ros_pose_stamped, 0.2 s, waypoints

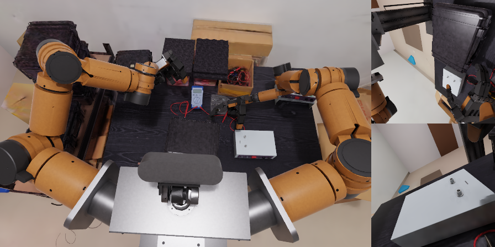R 369 -234 116, -93 -3 -37, -33 -37 87, 150, tips -93 -47 167, -183 -206 116, -158 -228 112, -37 -90 44, -18 -109 36. L 501 52 292, -41 -75 -51, 22 46 -86, 114, tips -97 60 160, -150 177 140, -127 200 138, -37 91 42, -18 109 35. Camera -141 -19 1194, 42 3 -91, 5 -100 -1
right_pose: {position: {x: 0.3687, y: -0.2336, z: 0.1164}, orientation: {x: 0.692, y: -0.456, z: -0.457, w: 0.324}}
right_gripper: {position: 0.1500}
right_thumb: {thumb_x: -0.0930, thumb_y: -0.0466, thumb_z: 0.1666}
right_index: {index_x: -0.1834, index_y: -0.2062, index_z: 0.1158}
right_middle: {middle_x: -0.1580, middle_y: -0.2282, middle_z: 0.1122}
right_ring: {ring_x: -0.0365, ring_y: -0.0899, ring_z: 0.0441}
right_little: {little_x: -0.0184, little_y: -0.1088, little_z: 0.0364}
left_pose: {position: {x: 0.5013, y: 0.0518, z: 0.2921}, orientation: {x: -0.206, y: -0.845, z: 0.476, w: 0.130}}
left_gripper: {position: 0.1138}
left_thumb: {thumb_x: -0.0972, thumb_y: 0.0596, thumb_z: 0.1600}
left_index: {index_x: -0.1501, index_y: 0.1771, index_z: 0.1397}
left_middle: {middle_x: -0.1270, middle_y: 0.2002, middle_z: 0.1377}
left_ring: {ring_x: -0.0370, ring_y: 0.0905, ring_z: 0.0423}
left_little: {little_x: -0.0183, little_y: 0.1091, little_z: 0.0353}

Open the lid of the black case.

right_pose: {position: {x: 0.3687, y: -0.2337, z: 0.1163}, orientation: {x: 0.692, y: -0.456, z: -0.457, w: 0.324}}
right_thumb: {thumb_x: -0.0937, thumb_y: -0.0466, thumb_z: 0.1667}
right_index: {index_x: -0.1832, index_y: -0.2061, index_z: 0.1161}
right_middle: {middle_x: -0.1576, middle_y: -0.2274, middle_z: 0.1117}
right_ring: {ring_x: -0.0369, ring_y: -0.0902, ring_z: 0.0434}
left_pose: {position: {x: 0.5449, y: 0.0504, z: 0.2950}, orientation: {x: -0.269, y: -0.846, z: 0.449, w: 0.101}}
left_gripper: {position: 0.1129}
left_thumb: {thumb_x: -0.0970, thumb_y: 0.0592, thumb_z: 0.1602}
left_index: {index_x: -0.1503, index_y: 0.1771, index_z: 0.1392}
left_middle: {middle_x: -0.1269, middle_y: 0.2000, middle_z: 0.1375}
left_ring: {ring_x: -0.0372, ring_y: 0.0907, ring_z: 0.0421}
left_little: {little_x: -0.0182, little_y: 0.1091, little_z: 0.0355}
